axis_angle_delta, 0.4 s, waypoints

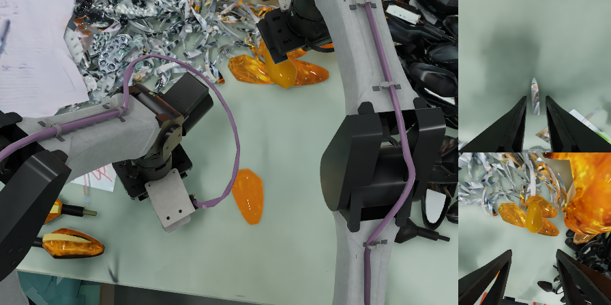R 468 -112 130, 13 -2 -99, 51 -86 8, 64. L 251 75 13, -2 0 -100, -63 78 1, 28. Camera 4 -3 839, 36 -4 -93, 13 -99 9

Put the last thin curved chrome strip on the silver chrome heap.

right gripper: 6.5
left position: 0.5 0.4 0.0; rotation: 0.01 -0.85 -0.52 0.8; gripper: 0.5
